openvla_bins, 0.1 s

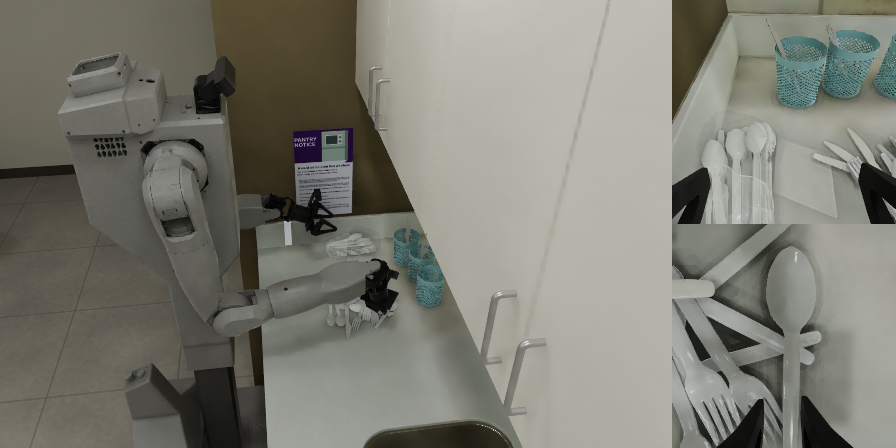R 146 277 1895, 15 63 76, 87 28 -40, 22. L -15 -7 2080, 92 24 31, 13 55 -82, 89. Camera 1340, 0 -83 -56

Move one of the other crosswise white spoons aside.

129 129 130 128 128 128 60 128 128 128 128 128 128 253
